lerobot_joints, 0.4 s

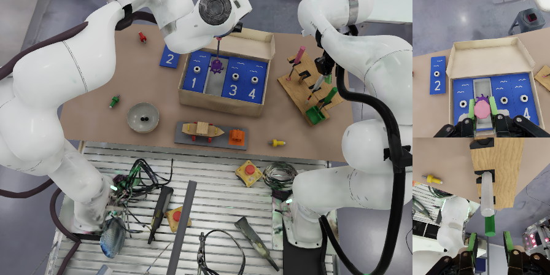R joints 11 -14 -4 -119 -12 79 -23, 364 -416 262, -42 -25 -87, 54 -84 -2, 41. L joints -39 -8 -14 -108 30 121 -56, 444 -27 367, 56 -3 -83, -10 -100 -2, 19. Camera -248 -25 1162, 37 1 -93, 8 -100 1
{"right_j1.pos": 11.2, "right_j2.pos": -14.3, "right_j3.pos": -4.0, "right_j4.pos": -119.1, "right_j5.pos": -11.7, "right_j6.pos": 79.0, "right_j7.pos": -23.0, "right_grip.pos": 50, "left_j1.pos": -38.7, "left_j2.pos": -8.3, "left_j3.pos": -13.9, "left_j4.pos": -107.8, "left_j5.pos": 29.9, "left_j6.pos": 121.4, "left_j7.pos": -56.0, "left_grip.pos": 23}

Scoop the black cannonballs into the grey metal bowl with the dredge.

{"right_j1.pos": 11.2, "right_j2.pos": -14.3, "right_j3.pos": -4.0, "right_j4.pos": -119.1, "right_j5.pos": -11.7, "right_j6.pos": 79.0, "right_j7.pos": -23.0, "right_grip.pos": 49, "left_j1.pos": -38.5, "left_j2.pos": -8.1, "left_j3.pos": -13.6, "left_j4.pos": -113.5, "left_j5.pos": 32.1, "left_j6.pos": 126.4, "left_j7.pos": -59.8, "left_grip.pos": 0}
